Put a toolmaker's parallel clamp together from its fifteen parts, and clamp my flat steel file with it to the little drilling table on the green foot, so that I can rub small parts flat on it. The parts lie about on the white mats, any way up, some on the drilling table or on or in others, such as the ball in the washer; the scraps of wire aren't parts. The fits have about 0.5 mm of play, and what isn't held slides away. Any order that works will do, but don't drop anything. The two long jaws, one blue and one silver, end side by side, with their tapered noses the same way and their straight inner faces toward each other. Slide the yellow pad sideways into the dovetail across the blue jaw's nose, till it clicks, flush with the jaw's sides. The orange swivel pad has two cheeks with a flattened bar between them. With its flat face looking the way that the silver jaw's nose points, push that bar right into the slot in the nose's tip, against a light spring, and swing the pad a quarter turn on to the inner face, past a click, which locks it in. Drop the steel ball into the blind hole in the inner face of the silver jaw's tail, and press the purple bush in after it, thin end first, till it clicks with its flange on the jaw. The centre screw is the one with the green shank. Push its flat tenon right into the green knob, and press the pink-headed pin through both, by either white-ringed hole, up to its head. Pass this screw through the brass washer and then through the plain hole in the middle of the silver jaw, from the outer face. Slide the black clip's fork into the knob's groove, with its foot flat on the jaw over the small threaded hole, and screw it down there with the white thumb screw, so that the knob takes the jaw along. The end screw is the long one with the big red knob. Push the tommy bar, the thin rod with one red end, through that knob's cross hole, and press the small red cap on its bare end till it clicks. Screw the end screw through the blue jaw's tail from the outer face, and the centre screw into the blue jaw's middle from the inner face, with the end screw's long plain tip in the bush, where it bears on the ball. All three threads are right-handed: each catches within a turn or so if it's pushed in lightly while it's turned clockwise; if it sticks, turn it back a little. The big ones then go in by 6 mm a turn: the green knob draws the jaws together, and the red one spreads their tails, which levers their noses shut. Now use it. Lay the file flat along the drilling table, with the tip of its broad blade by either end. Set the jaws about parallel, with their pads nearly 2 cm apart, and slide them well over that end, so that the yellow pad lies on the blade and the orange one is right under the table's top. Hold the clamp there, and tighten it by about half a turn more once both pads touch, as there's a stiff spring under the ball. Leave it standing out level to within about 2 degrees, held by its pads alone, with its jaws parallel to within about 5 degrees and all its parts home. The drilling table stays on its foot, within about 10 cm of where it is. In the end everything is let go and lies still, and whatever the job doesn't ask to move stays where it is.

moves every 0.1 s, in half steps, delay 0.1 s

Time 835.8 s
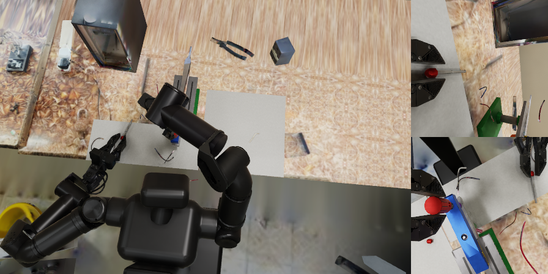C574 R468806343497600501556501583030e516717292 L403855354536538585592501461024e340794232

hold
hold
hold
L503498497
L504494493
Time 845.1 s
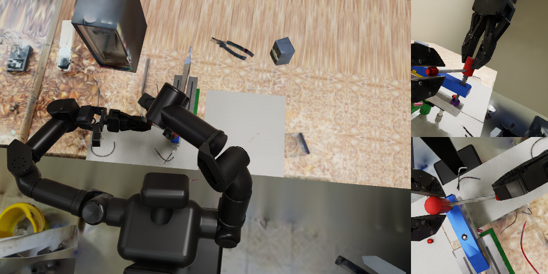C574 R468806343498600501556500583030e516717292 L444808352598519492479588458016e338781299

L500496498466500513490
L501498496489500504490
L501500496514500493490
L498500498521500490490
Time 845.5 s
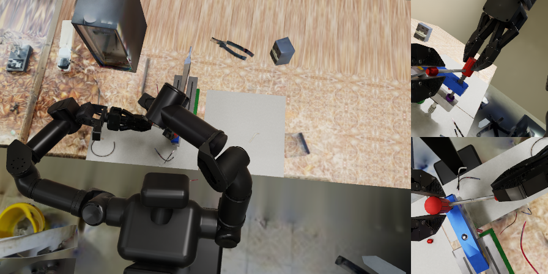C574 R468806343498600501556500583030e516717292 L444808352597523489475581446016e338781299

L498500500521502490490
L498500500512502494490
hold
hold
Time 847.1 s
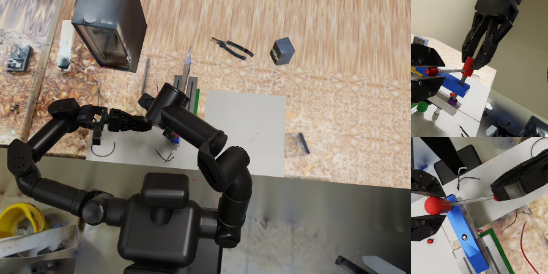C574 R468806343498600501556500583030e516717292 L445809352598519491479587456015e338781300

L512498492
R496500501 L512498491
R494500501 L515498489
R491500502 L515496489
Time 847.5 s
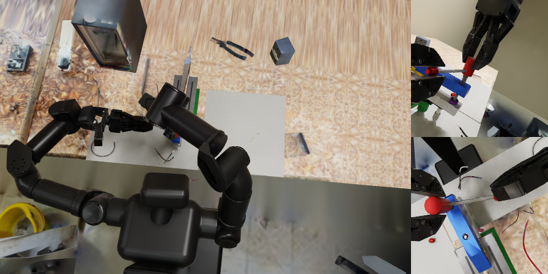C574 R469806343499600501556500583030e516717292 L446809352598519493479587455015e338781299

R489500502 L500500500500500500490
R487500501 L500500500
R489500502
R489500502
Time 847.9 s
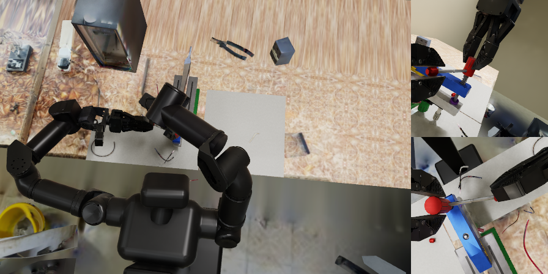C574 R469806343499600501556500583030e516717292 L446809352598520493479587455015e338781298

R489500502
R489500502 L501498496500496500490
R489500502 L502498492500494500490
R489500502 L500498490500492500490
R489500502 L500496490500492500490
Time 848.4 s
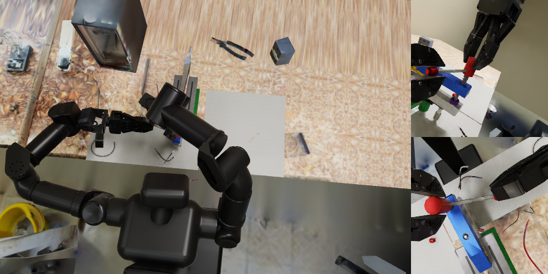C574 R469806343499600501556500583030e516717292 L446809351598520497481587454015e337782296

R489500502 L500496492516496493490
R489500502 L501498494531500489490
R489500502 L501500494534502487490
R491500502 L501500494534504487490
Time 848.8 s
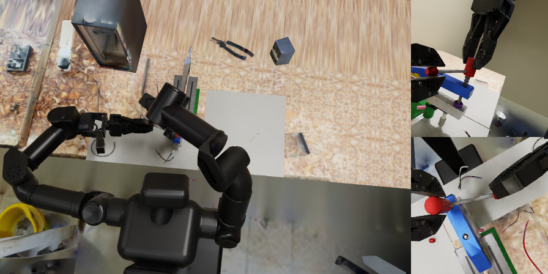C574 R469806343499600501556500583030e516717292 L446809351599515502487594467015e335783293

R491500502 L503500495504502499490
R491500502 L504498493473502508490
R491500502 L504498493465502510490
R491500502 L506496493466502513490
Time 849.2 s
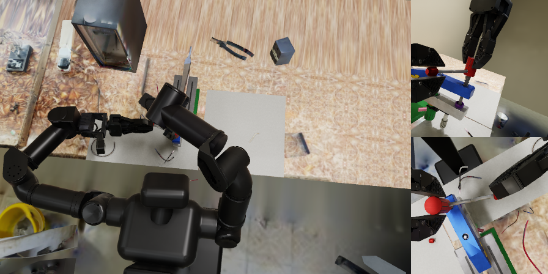C574 R469806343498600501556500583030e516717292 L445809351599516502486592464015e335783293

R494500501 L506496493466502513490
R494500501 L506496491466500513490
R493500503 L508496492464500512490
R493500503 L508496494467502511490
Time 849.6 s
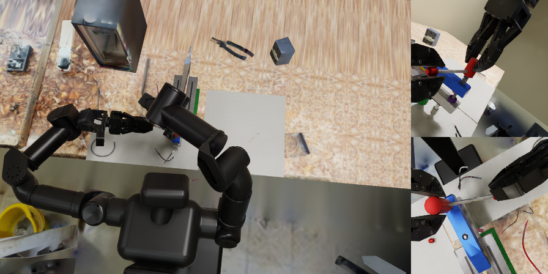C574 R469806343498600501556500583030e516717292 L446809351597525497478578442015e335783292

R494500501 L503496495498502502490
R496500501 L503498495527502490490
R496500501 L499498496534502485490
R496500501 L499500496532502487490
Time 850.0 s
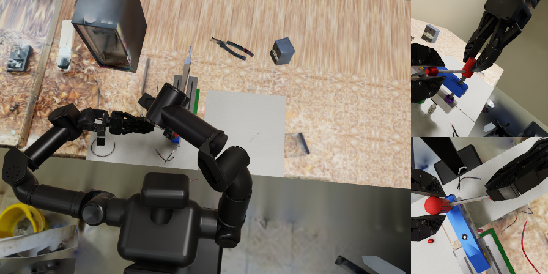C574 R468806343498600501556500583030e516717292 L447808350597524497478581445015e335783292

L498502498518500492490
hold
hold
hold
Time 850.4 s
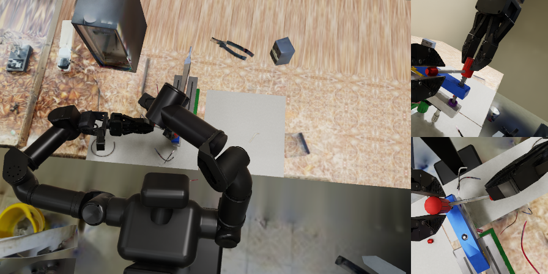C574 R468806343498600501556500583030e516717292 L446809350598519499482587454015e335783293

hold
L500500498514500493490
L502500498529502488490
L505502497534502485490
L505502497534502485490
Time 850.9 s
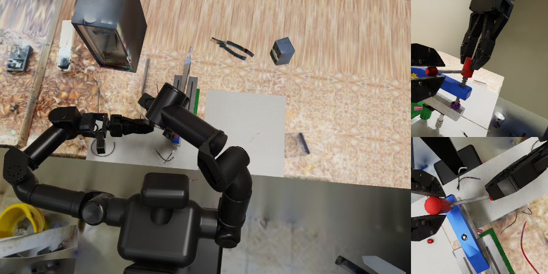C574 R468806343498600501556500583030e516717292 L446809350599513502488594467015e336783293

L507500495504500499490
L507498495475500511490
L500500500500500500490
L500500500500500500490
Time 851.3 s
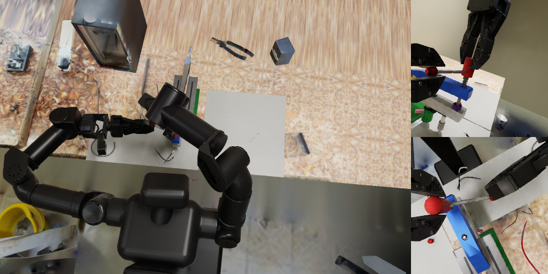C574 R468806343498600501556500583030e516717292 L447809350599512503489595470016e336783293

L500500500491500504490
hold
hold
hold
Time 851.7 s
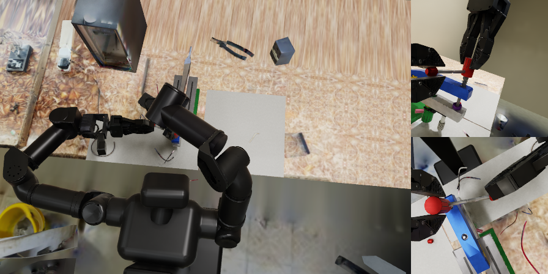C574 R468806343498600501556500583030e516717292 L447809350599513502488594468015e335783293

L502500500484500507490
L504498501471500512490
L504498499466500513490
L506498499466500513490
L506498499466500515490
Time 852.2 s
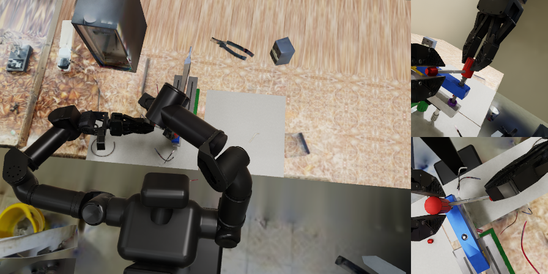C574 R468806343498600501556500583030e516717292 L447809350598521499481584449015e335783292

L506498499466500515490
L504498499496500501490
L502498498527500490490
L500500500534500485490
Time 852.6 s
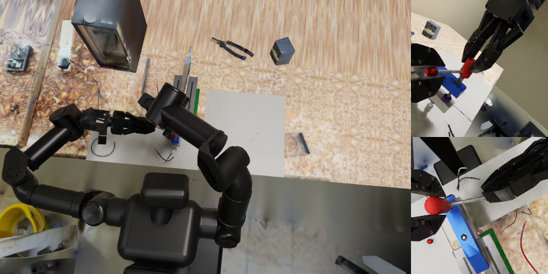C574 R468806343498600501556501583030e516717292 L448809350597525496477578441015e335783292

L500502500534500487490
L500502500532500487490
L502502500532500485490
L502502502504500499490
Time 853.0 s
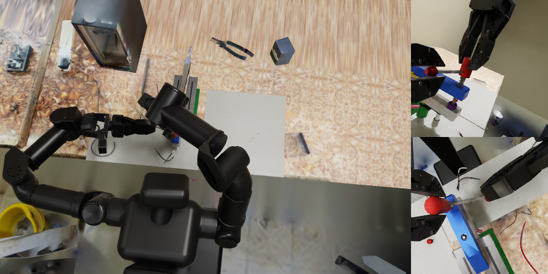C574 R468806343498600501556501583030e516717292 L448809349599515501486592463016e335783293

L503500503475500511490
L503500503466500515490
L502500500466498515490
L502500500493498503490
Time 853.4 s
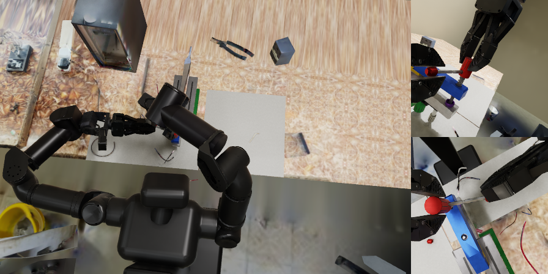C574 R468806343498600501556501583030e516717292 L448809350598521498481584449016e335783293

L500500500518500492490
L498502502513500495490
hold
hold
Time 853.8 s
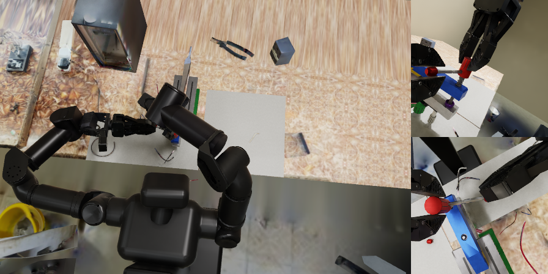C574 R468806343497600501556501583030e516717292 L449809349598519500483587453016e335783292

hold
L504500501
L506502499
L511500498
L500500500
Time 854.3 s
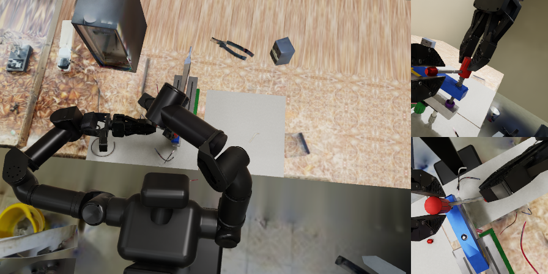C574 R468806343498600501556501583030e516717292 L449809349598520500483587453016e335783292

L500500500
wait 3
L502498500485500505490
L502498500471502510490
L504498499466500513490
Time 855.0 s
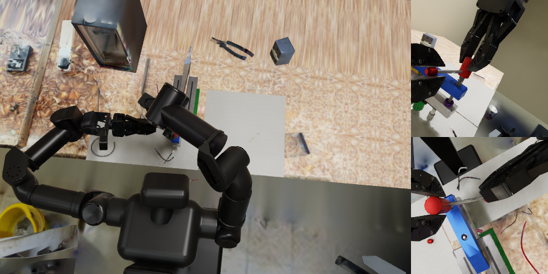C574 R468806343498600501556501583030e516717292 L449809349597522498480582447016e335783292

L506498499466500515490
L509498498496500501490
L509498496527502490490
L505500497532500485490
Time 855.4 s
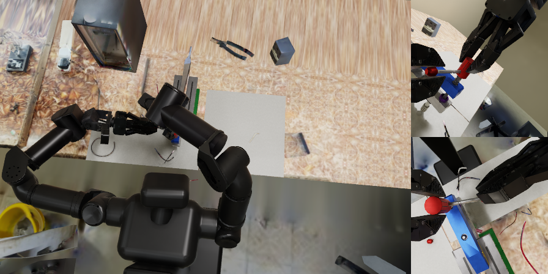C574 R468806343498600501556501583030e516717292 L450809349596526496477576439015e335782293

L504502499532500485490
L505502497532500485490
L507502497534500487490
L509502498534502487490
